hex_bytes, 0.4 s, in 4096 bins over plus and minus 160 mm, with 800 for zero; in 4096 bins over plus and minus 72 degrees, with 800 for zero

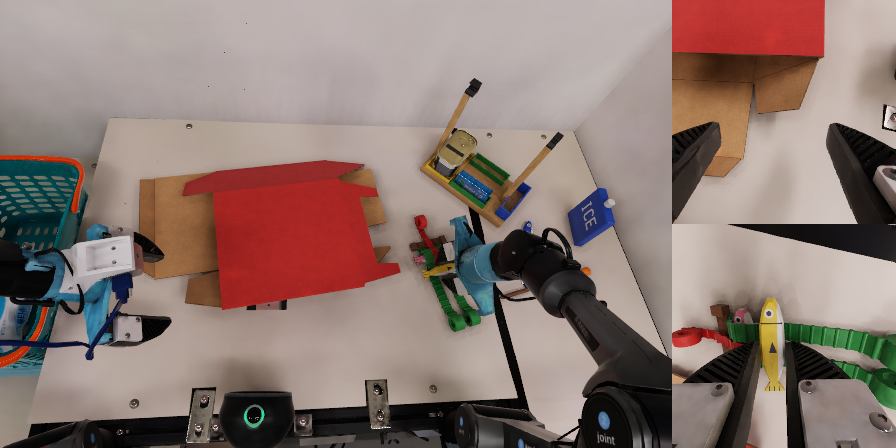R 280 681 285, -10 95 31, 29 32 -90, 21. L -212 622 207, 58 79 19, 25 5 -97, 92. Camera 711, 9 88 47, 99 -10 0

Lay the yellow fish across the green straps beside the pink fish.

80C8027FE8067F68119D3800800800800800800008
